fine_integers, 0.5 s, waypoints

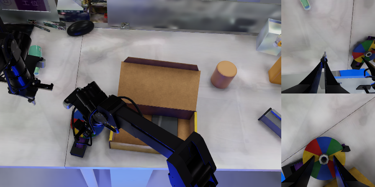R 363 134 39, 25 39 -89, 85 -53 0, 47. L 396 315 108, 1 0 -100, -9 -100 0, 7. Camera -4 -1 857, 51 -3 -86, 6 -100 7
36274,13402,3934,-24889,-13786,-6139,4696,39613,31467,10810,-31374,1433,-121,665

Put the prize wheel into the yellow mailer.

36464,13527,3977,-24931,-13681,-6228,0,39615,31467,10812,-31365,1428,-111,0
